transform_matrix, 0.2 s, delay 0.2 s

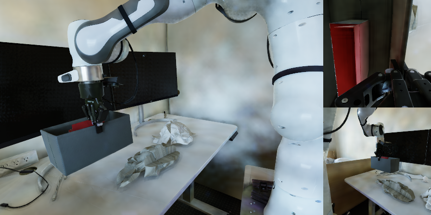R 600 99 248, -2 -1 -100, -98 19 2, 7. Camera 133 511 458, 44 -86 -24, -89 -45 -4
matrix: -0.187 -0.982 -0.020 0.600 -0.982 0.187 -0.015 0.099 0.018 0.017 -1.000 0.248; gripper: 0.007

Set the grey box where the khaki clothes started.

matrix: -0.218 -0.976 -0.001 0.576 -0.976 0.218 0.001 0.159 0.000 0.001 -1.000 0.246; gripper: 0.000
